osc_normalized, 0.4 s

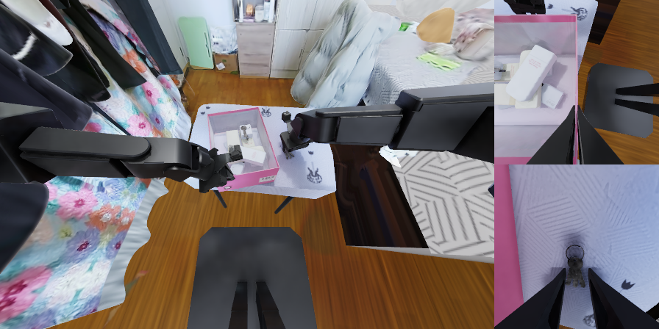R 545 -144 21, 13 5 -99, 33 -94 0, 34. L 387 71 96, 11 -56 -82, -98 -19 0, 3. Base. Camera 220 24 472, 49 0 -87, 0 -100 0

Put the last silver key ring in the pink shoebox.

[0.005, -0.015, -0.048, 0.000, -0.003, -0.011, 0.32, 0.000, 0.000, 0.000, 0.000, 0.000, 0.000, 1.00, 0.000, 0.000, 0.000]
